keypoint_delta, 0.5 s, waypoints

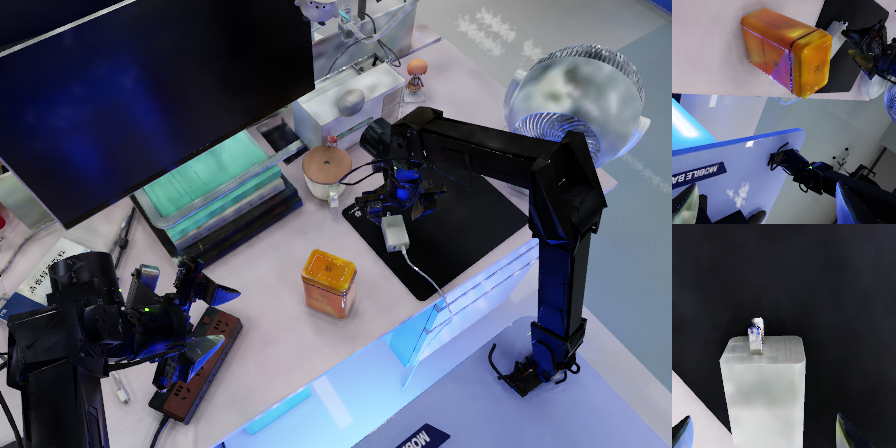R 119 798 499, 1 100 -1, 99 0 16, 67. L -145 603 225, 55 72 42, 34 -65 68, 61. Camera 858, 0 85 52, 100 0 0

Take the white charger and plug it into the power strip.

R499537501494500504503501506 L500500500501497503498503497
